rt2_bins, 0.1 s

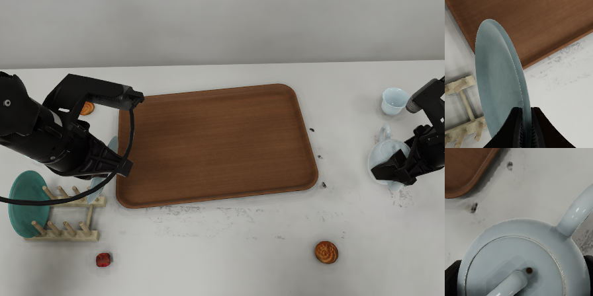R 369 -291 86, 25 46 -85, 65 -73 -20, 73. L 307 177 186, 23 -21 -95, -38 -92 11, 5. Camera 11 -3 672, 56 1 -83, -1 -100 -2

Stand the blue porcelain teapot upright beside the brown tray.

0 128 128 128 128 128 128 84 131 117 125 136 123 118 255
